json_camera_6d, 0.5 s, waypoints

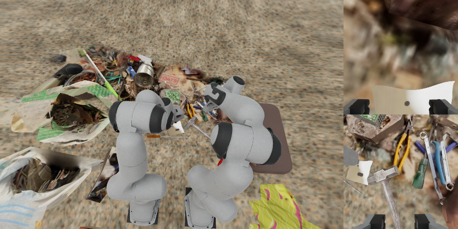R 258 -32 1193, -28 50 82, 83 -30 47, 28. L -8 61 1321, 12 48 87, 95 -32 5, 58. Camera 1224, 1 -48 -88
{"right": {"position": [0.258, -0.032, 1.193], "rotation": [-0.475, -0.816, 0.329, 0.832, -0.296, 0.469], "gripper": 0.028}, "left": {"position": [-0.008, 0.061, 1.321], "rotation": [-0.298, -0.821, 0.487, 0.947, -0.317, 0.046], "gripper": 0.058}}

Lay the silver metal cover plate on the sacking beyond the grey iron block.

{"right": {"position": [0.266, -0.007, 1.179], "rotation": [-0.480, -0.801, 0.359, 0.839, -0.300, 0.453], "gripper": 0.028}, "left": {"position": [-0.018, 0.054, 1.324], "rotation": [-0.292, -0.833, 0.469, 0.950, -0.310, 0.041], "gripper": 0.058}}
